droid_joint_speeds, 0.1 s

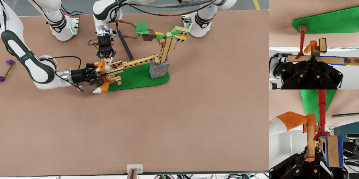R joints -30 30 46 -125 73 112 36, 454 -154 225, -22 97 -12, -98 -22 0, 31. L joints -62 47 -22 -82 87 101 59, 388 -141 182, 89 10 -44, -9 100 5, 1. Camera 867 30 1046, -34 -1 -94, 2 100 -2

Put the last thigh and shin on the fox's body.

[0.00, 0.00, 0.00, 0.00, 0.00, 0.00, 0.00, 1.00, 0.00, 0.00, 0.00, 0.00, 0.00, 0.00, 0.00, 1.00]
